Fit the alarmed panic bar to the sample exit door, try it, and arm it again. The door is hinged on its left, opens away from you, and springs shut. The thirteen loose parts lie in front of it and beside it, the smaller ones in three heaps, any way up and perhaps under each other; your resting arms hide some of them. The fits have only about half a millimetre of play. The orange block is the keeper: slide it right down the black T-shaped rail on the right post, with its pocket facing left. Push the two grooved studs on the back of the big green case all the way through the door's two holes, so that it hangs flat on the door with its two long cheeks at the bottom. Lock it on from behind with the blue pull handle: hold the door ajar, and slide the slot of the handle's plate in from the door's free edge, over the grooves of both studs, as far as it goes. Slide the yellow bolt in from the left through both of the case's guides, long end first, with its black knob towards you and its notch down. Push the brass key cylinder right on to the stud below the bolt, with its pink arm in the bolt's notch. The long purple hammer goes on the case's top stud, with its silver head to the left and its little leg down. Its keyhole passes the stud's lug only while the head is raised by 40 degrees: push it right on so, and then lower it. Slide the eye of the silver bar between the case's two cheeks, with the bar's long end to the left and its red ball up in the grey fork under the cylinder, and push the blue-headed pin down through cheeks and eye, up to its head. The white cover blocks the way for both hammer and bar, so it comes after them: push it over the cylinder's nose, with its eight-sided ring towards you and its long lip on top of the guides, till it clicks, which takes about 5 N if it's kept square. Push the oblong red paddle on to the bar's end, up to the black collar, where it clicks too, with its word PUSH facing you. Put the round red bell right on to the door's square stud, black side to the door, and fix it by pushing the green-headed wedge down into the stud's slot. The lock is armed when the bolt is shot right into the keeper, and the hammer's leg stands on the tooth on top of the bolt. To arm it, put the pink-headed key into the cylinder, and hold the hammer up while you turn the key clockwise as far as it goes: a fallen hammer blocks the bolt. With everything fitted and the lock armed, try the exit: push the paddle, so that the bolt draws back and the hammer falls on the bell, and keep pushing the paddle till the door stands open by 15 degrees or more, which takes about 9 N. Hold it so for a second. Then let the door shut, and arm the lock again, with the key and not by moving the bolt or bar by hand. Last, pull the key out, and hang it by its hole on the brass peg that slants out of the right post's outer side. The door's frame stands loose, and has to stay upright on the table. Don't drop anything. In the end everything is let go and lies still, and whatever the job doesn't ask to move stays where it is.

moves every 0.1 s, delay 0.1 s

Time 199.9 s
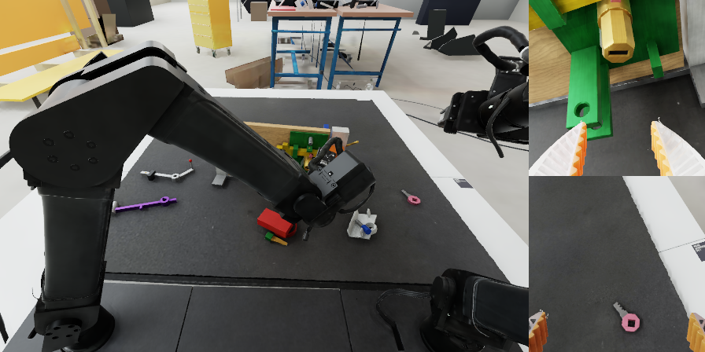C541 R599557353526562574594501466072 L521597355510549587592528474032

L490492454498528470500
L487494453498528472500
L485496454498527473500
L487498462498523479500
L489499468498519484500
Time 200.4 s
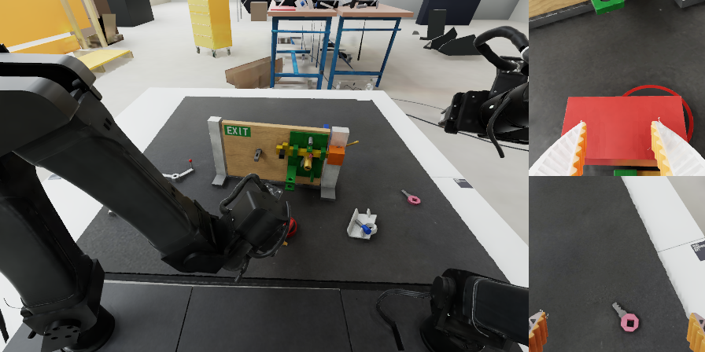C541 R599557353526562574594501466072 L504607338537552577587509451032

L498495480499513489500
L501494487500509493500
L509488494502506494500
L511486496502506494500
R500502500 L513486497502505494500
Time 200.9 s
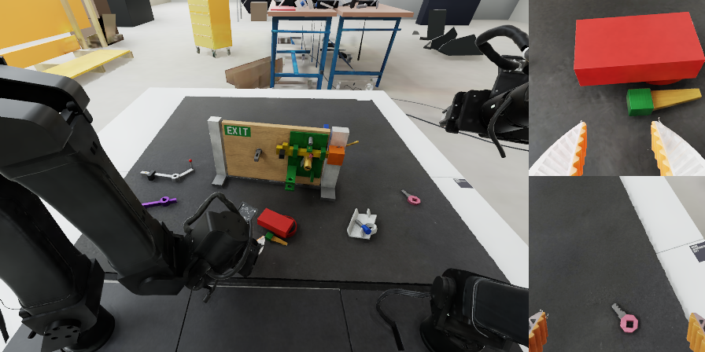C541 R599556353527561574594501466072 L497612331545554571583504444032

R500502501 L512486497502505494500
L512486497502505494500
L512487497502505495500
L510488498502505495500
L508491498501503497500
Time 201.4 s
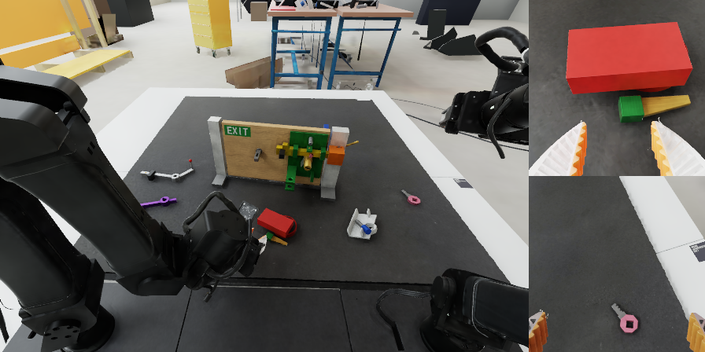C541 R599556353527561574594501466072 L499610331549552570581502442032

L504495499
L502498500
hold
hold
hold
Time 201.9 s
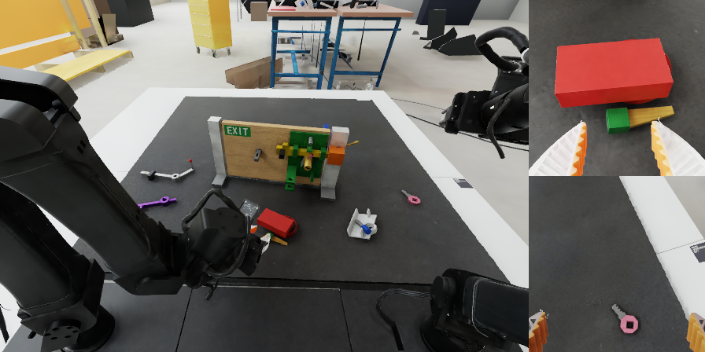C541 R599556353527561575594501466072 L500608330552550570580501440032

R494507496495498499494 L493506499498500505500
R488513493492495498494 L486511498496501510500
R471523488485489496500 L474507497494501514500
R455534483478482494500 L465503496493501516500
R441540481474476491500 L457493497492500516500
R437542479473474489500 L451491495491500518500
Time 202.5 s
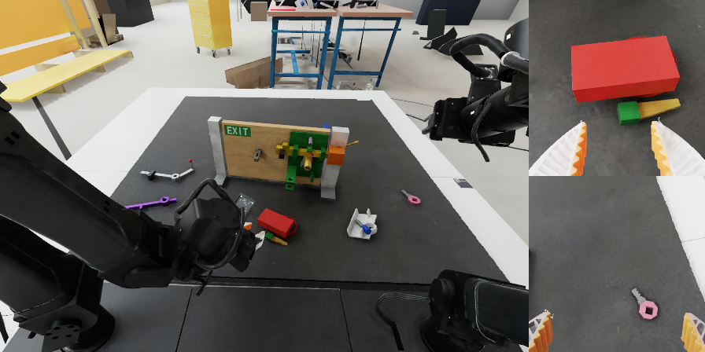C541 R588561353517567572598497480067 L496604330550554568579503439032

R434544479472472488500 L450484495490501517500
R435546480472471488500 L452475496489502515500
R435545480472471487500 L457460500490502510500
R436541481474470487500 L460453500491503507500
R435536482475469487500 L463450501493503505500
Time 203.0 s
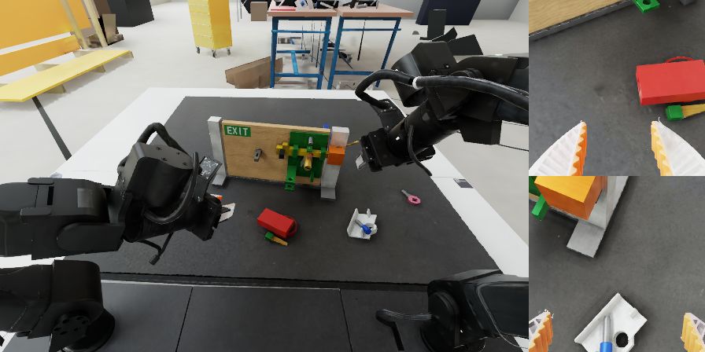C541 R556577348496586551596489526067 L481585334547556568581503442032

R435530484476468488500 L466450502494503503500
R435529484476467488500 L472455504497501502500
R435530481475466489500 L478459506499500500500
R439529480475468489500 L486472504499500500500
R444527480476470489500 L490479506500498499500
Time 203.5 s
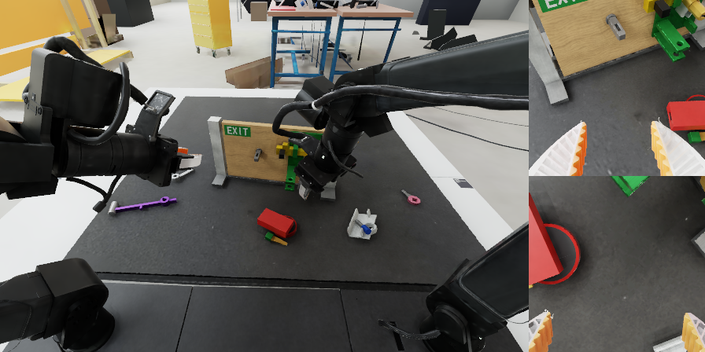C541 R526592345492597522575491566067 L468561339545553572584501446032

R455522483480475490500 L496489503
R466518485483479491500 L499495502
R482510487488486492500 L500498501
R492506490492491493500 L500498501
R501502489493494494500 L500497502
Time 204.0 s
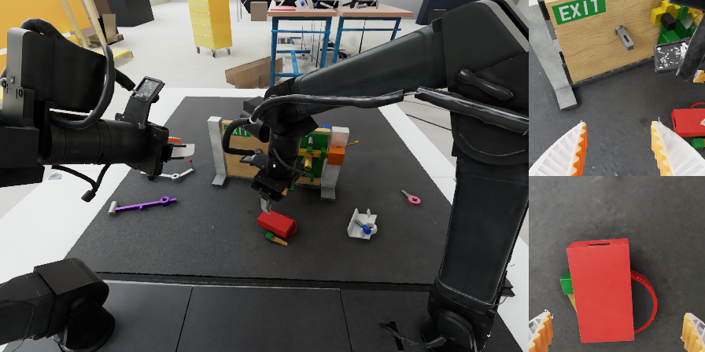C541 R507600345494600505555499584067 L467558340545552573585501447032

R505501489494495494500 L500497502
R506502488493496494500 L500498501
R507502488493496494500 L499499500
R507502488494496494500
R507502489494496493500
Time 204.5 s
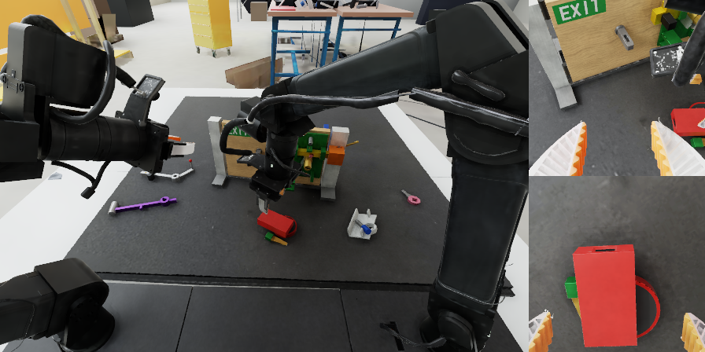C541 R506600345494600505554500584067 L467557340545553572585501447032

R507502489494497494500
R506501490495498495500
R507501492496499496500
R505500495498500497500
R502500498
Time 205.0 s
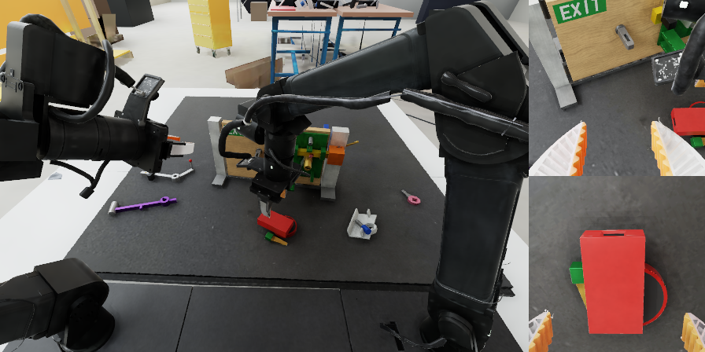C541 R508601342499600499551501586067 L466557340545553572585501447032

hold
hold
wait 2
R498504503501500501500
R495508504502500502500
R495515504502500503500
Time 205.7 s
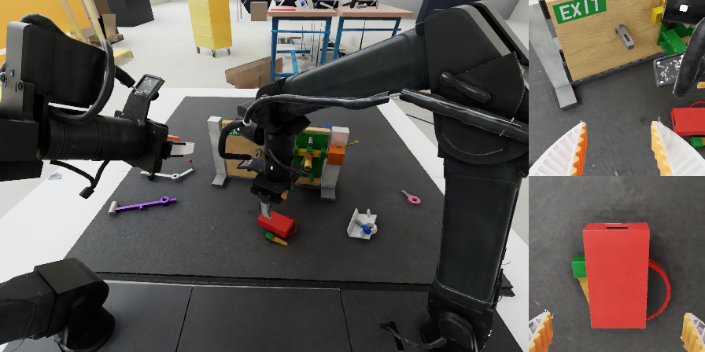C541 R508601342500600499551502586067 L466557340545553572585501447032

R494520504502500503500
R496525502
R498527501
R499526500
R499524500
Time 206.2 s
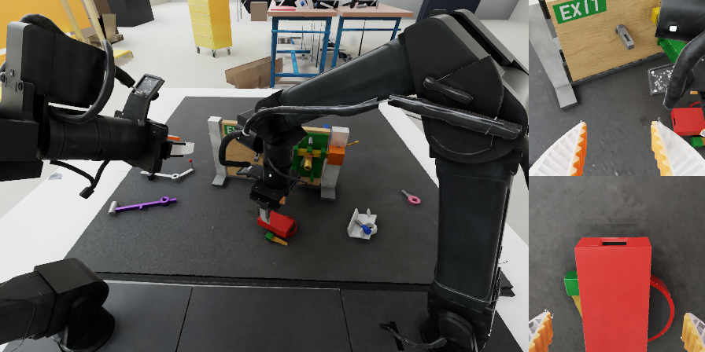C541 R507607343499600499551501586067 L466557340545553572585501447032

R499522499500500501500
R500521499
R501518498500500500500
R503514496499500500500
R502511497
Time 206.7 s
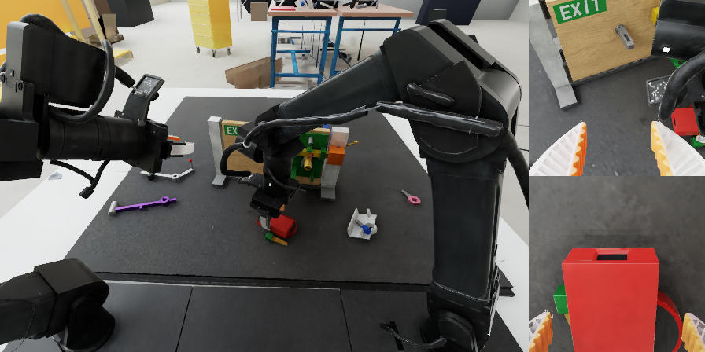C541 R507612342500600499551502586067 L466557340545553572585501447032

R502509497
R502509497
R502508497
R502508497
R502508497
R501506498
R499503500
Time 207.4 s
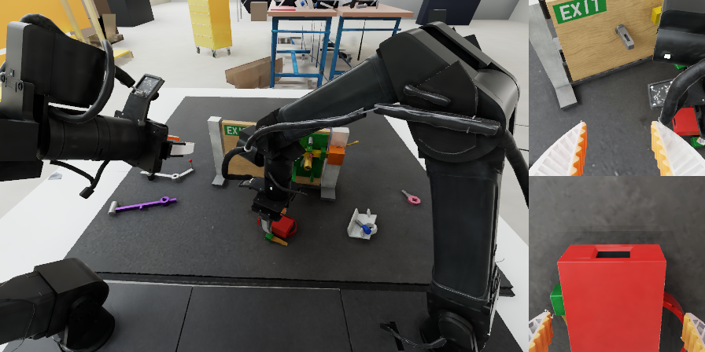C541 R508614341500600498551502586067 L466557340545553572585501447032

R498501501
hold
hold
hold
hold
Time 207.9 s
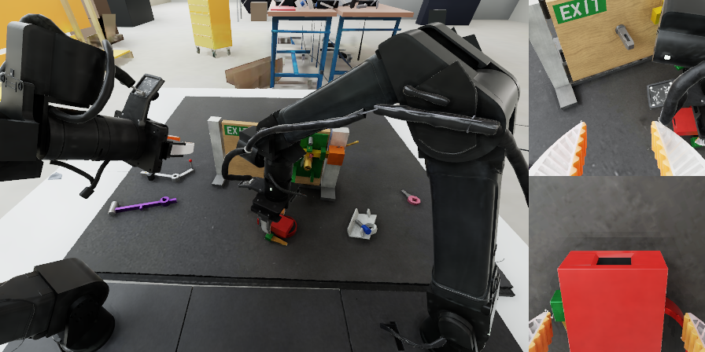C541 R508614342499600498551502586067 L466557340545553572585501447032

R501500499500500500460
R501500499500500500460
R501500500500500500479
R501500500500500499485
R501500500500500500485
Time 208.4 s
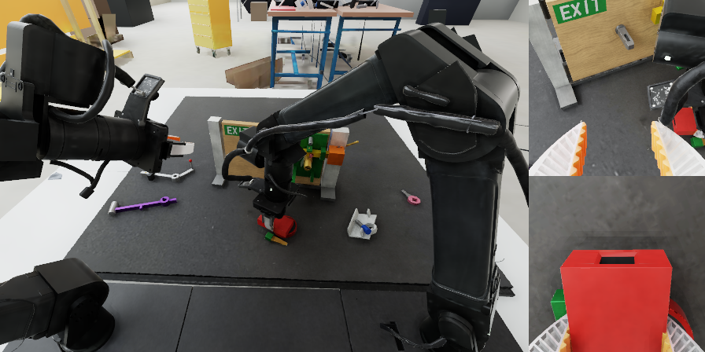C541 R508615342499600498551502586042 L466557340545553572585501447032

R501500500500500500485
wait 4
R504496497499500498490 L494501502500498500500
R507492494497500497490 L488502503499495501500
R508482493497500496490 L470502509500487501500
R510471492496501496490 L455502513500480501500
R502463491497502497490 L440501518500473501500
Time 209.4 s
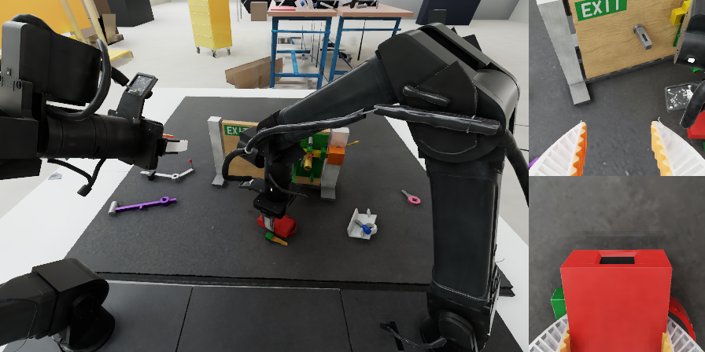C541 R508614341500600497551503586042 L461557343537553576589501455032

R491457494501503501490 L435501518500471500500
R470459487503503504490 L444503515499475501500
R456464476504503505490 L453504513499479501500
R447470469503501505490 L472505509498487501500
R446475467502501505490 L481505507498492500500
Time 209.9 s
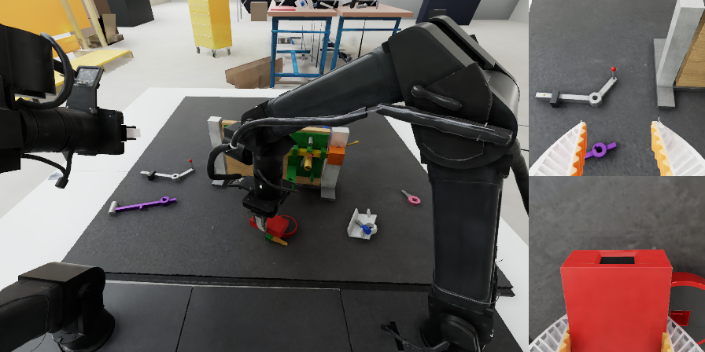C541 R499607333501600497549503587042 L435556350506552585600501493032

R455484478502502505490 L491502505499496500500
R464495487502502505490 L496500504
R476510497502503504490 L501499504
R480518504503503505490 L501499503
R485524507503503505490 L501499503
